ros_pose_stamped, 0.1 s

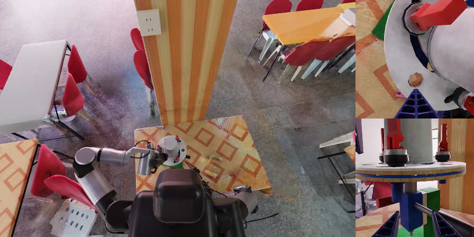R 291 -54 183, 75 62 23, 64 -77 0, 40. L 302 84 266, 30 -17 -94, 43 -86 29, 0. Camera 37 -32 1314, 48 2 -88, 0 -100 -2
right_pose: {position: {x: 0.2905, y: -0.0544, z: 0.1826}, orientation: {x: -0.583, y: -0.209, z: -0.739, w: 0.265}}
right_gripper: {position: 0.0398}
left_pose: {position: {x: 0.3019, y: 0.0843, z: 0.2662}, orientation: {x: 0.955, y: 0.238, z: 0.125, w: 0.120}}
left_gripper: {position: 0.0000}

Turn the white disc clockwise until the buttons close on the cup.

right_pose: {position: {x: 0.2866, y: -0.0424, z: 0.1787}, orientation: {x: -0.581, y: -0.211, z: -0.737, w: 0.273}}
right_gripper: {position: 0.0393}
left_pose: {position: {x: 0.3019, y: 0.0842, z: 0.2662}, orientation: {x: 0.955, y: 0.239, z: 0.125, w: 0.121}}
